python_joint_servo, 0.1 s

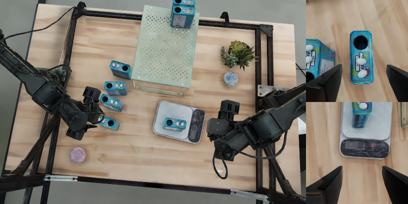R joints 37 86 81 -72 14 40, -145 -193 195, 8 33 -94, 99 -9 5, 45. L joints -37 64 46 -45 -11 -19, -132 231 132, -11 -48 -87, -97 26 -2, 53. Camera -238 21 1010, 21 1 -98, 8 -100 1
right.servo_j([0.645, 1.508, 1.412, -1.263, 0.249, 0.690])
right.gripper.move(0.045)
left.servo_j([-0.648, 1.118, 0.803, -0.788, -0.193, -0.333])
left.gripper.move(0.053)

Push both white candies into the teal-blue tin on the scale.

right.servo_j([0.546, 1.695, 1.622, -1.346, 0.180, 0.603])
left.gripper.move(0.054)
